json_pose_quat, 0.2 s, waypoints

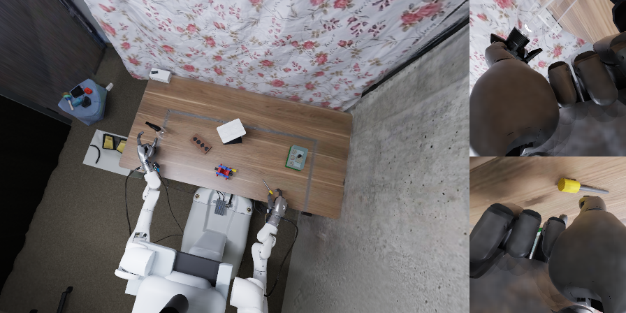R 393 -304 49, 48 35 -80, -65 76 -6, 28, tips -27 -151 234, -25 -188 233, 0 -139 141, 17 -145 132, 34 -150 121. L 531 502 132, 96 -20 -20, 19 98 -8, 83, tips -53 123 235, -54 223 233, -8 139 139, 10 147 132, 30 150 125. Camera 310 -83 1305, 19 5 -98, 25 -97 0
{"right": {"position": [0.393, -0.304, 0.049], "rotation": [0.304, -0.338, 0.887, 0.081], "gripper": 0.028, "thumb": [-0.027, -0.151, 0.234], "index": [-0.025, -0.188, 0.233], "middle": [0.000, -0.139, 0.141], "ring": [0.017, -0.145, 0.132], "little": [0.034, -0.150, 0.121]}, "left": {"position": [0.531, 0.502, 0.132], "rotation": [0.627, 0.047, 0.772, -0.092], "gripper": 0.083, "thumb": [-0.053, 0.123, 0.235], "index": [-0.054, 0.223, 0.233], "middle": [-0.008, 0.139, 0.139], "ring": [0.010, 0.147, 0.132], "little": [0.030, 0.150, 0.125]}}

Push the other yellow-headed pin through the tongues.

{"right": {"position": [0.393, -0.303, 0.036], "rotation": [0.303, -0.338, 0.887, 0.083]}, "left": {"position": [0.532, 0.502, 0.132], "gripper": 0.085, "thumb": [-0.053, 0.124, 0.236], "index": [-0.054, 0.222, 0.233]}}
